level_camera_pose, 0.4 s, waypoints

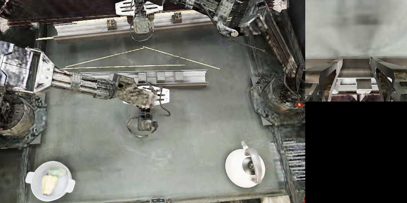R -46 701 569, 0 100 4, 99 -1 12, 38. L -25 807 346, -2 89 45, -100 -1 -2, 52. Camera 831, 0 93 36, 100 0 0
R488675392500600504599499512038 L494702336498589545400499498052

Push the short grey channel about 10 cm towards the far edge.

R488675392500600504599499513000 L493702341498589546400499497053
